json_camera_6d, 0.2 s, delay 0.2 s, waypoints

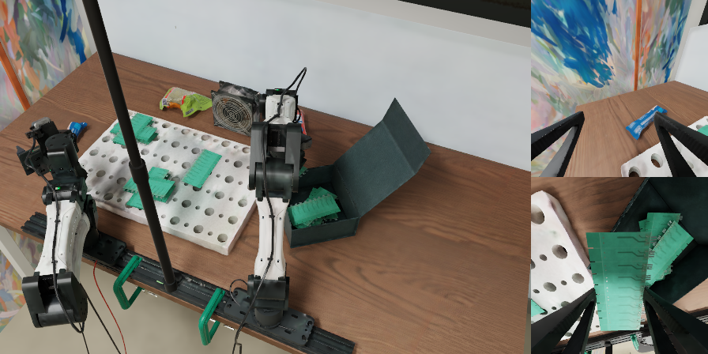R 47 -5 1248, 8 68 73, 78 42 -47, 59. L -580 -90 1204, -71 -48 51, 70 -48 52, 91. Camera 1050, 1 -67 -75
{"right": {"position": [0.047, -0.005, 1.248], "rotation": [0.624, -0.602, 0.499, 0.778, 0.415, -0.472], "gripper": 0.059}, "left": {"position": [-0.580, -0.090, 1.204], "rotation": [0.006, -0.729, -0.684, 0.703, -0.483, 0.521], "gripper": 0.091}}

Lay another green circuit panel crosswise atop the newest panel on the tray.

{"right": {"position": [-0.004, -0.025, 1.261], "rotation": [0.278, -0.729, 0.626, 0.961, 0.201, -0.192], "gripper": 0.048}, "left": {"position": [-0.579, -0.090, 1.205], "rotation": [0.004, -0.731, -0.683, 0.705, -0.482, 0.520], "gripper": 0.091}}
